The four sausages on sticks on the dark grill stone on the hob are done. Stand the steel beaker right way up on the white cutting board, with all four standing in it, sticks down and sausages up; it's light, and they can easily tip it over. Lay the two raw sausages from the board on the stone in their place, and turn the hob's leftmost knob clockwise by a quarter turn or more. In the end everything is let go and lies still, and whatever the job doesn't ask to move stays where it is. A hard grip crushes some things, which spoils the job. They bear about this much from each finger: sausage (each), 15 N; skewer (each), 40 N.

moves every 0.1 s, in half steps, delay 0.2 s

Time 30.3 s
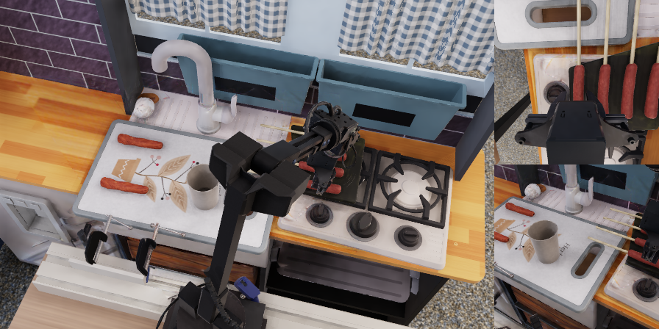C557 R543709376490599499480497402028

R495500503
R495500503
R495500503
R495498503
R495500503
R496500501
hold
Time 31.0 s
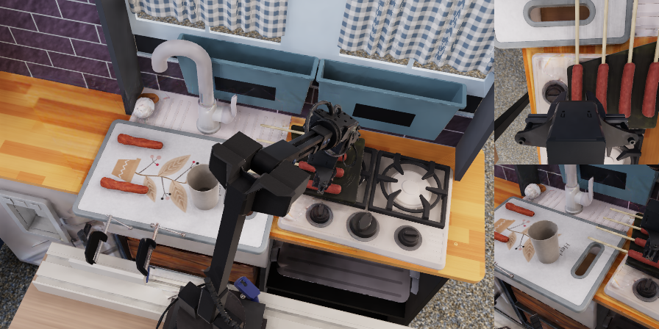C557 R543709376490600500480498402028

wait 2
R494512498497500501500
R490524499497500503500
R486532498
R485536495498500506500
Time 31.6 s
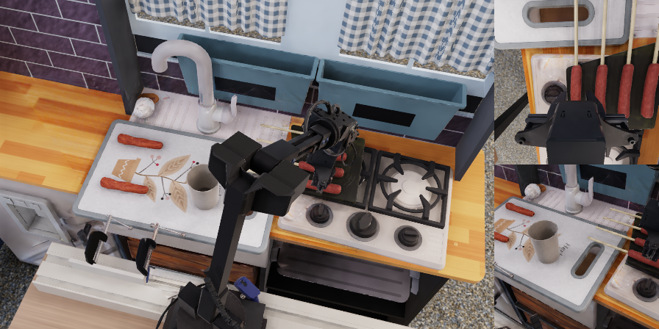C557 R543709377491600500480499402028

R487532494496500505500
R494526494
R493516496499498504495
R495508494499498504495
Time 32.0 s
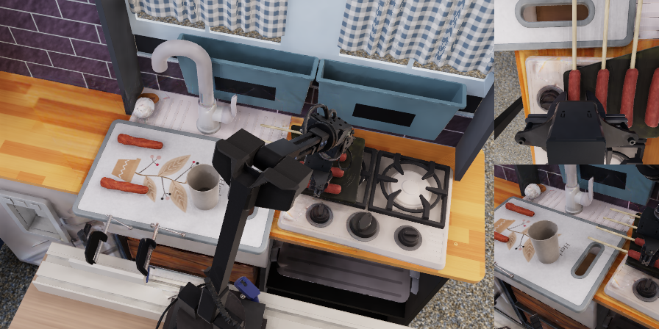C557 R542713377491600500481499402028

R495506494497500501490
R497504497497500501490
R497504497499500502490
R495504496499500502492
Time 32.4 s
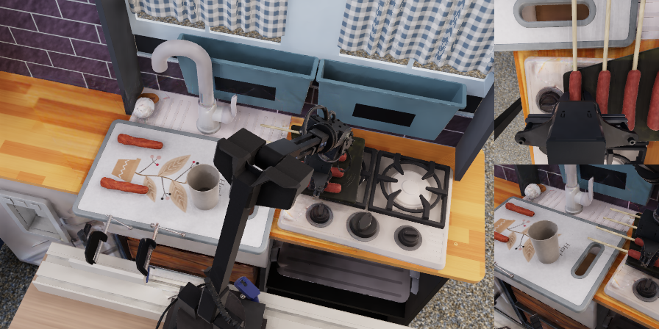C557 R542715377491600500481498402018

R495504494499500502494
R497504497
hold
hold
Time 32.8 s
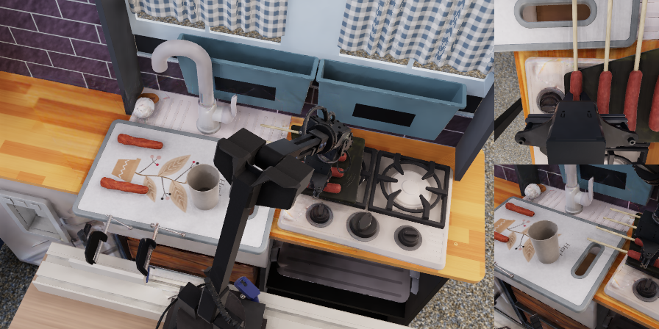C557 R542715377491600500481498402012

R502484501500500500505
R505466504
R503450509504498489500
R503440511505494478500
R495434515507488471500
R488440513507484464500
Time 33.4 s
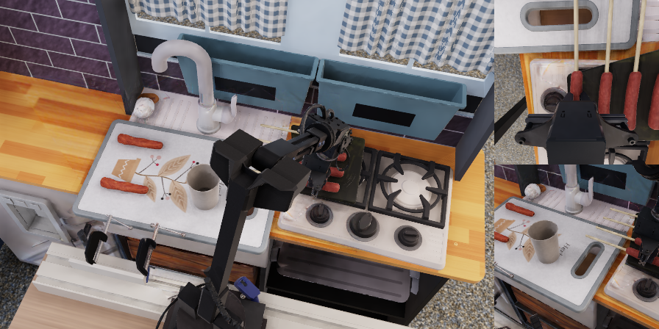C557 R541711377493600499481498402011

R483442516507482463500
R481446515507482464500
R481446515509482463500
R479446514509482463500
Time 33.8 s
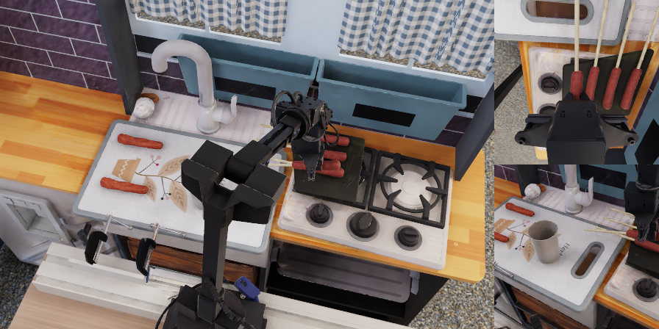C557 R539699380517599502491504400011

R474448515509482465500
R475448513507482464500
R474448511507482463500
R470450510507484464500
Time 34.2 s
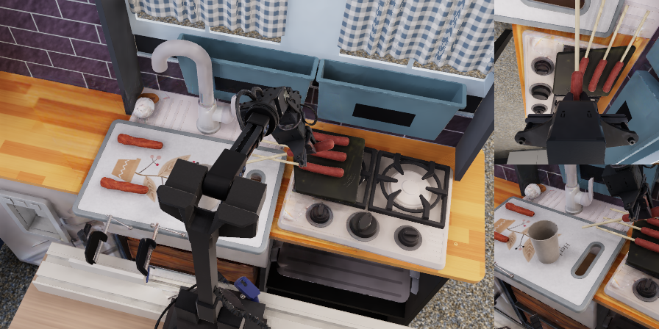C557 R536688382541591509504508400011

R466452508507484464500
R465454506507484464500
R461456503505484464500
R460458502505484464500
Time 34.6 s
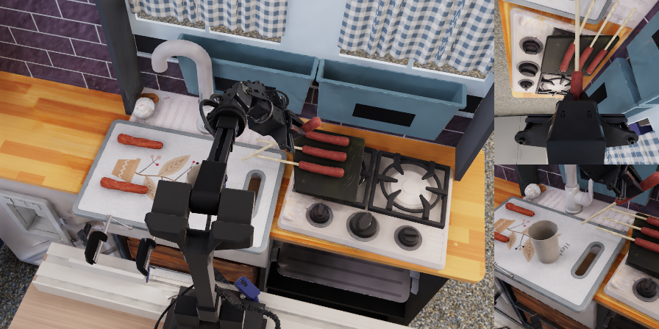C557 R529679385562576519518510402011

R457462503505484464500
R456464501507484464500
R454466500507482464500
R454468500505484464500
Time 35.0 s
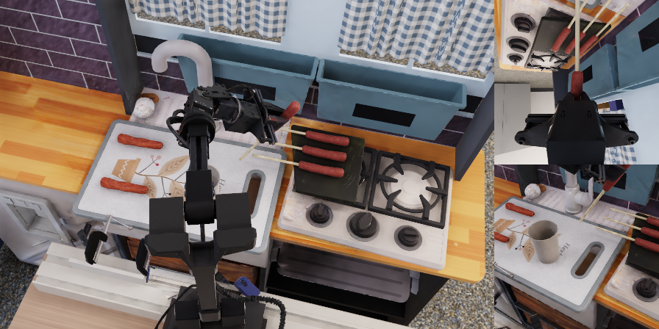C557 R521671386577557529530507405011

R454470500507484464500
R458472500506484468500
R471482499503490478500
R477484499505492483500
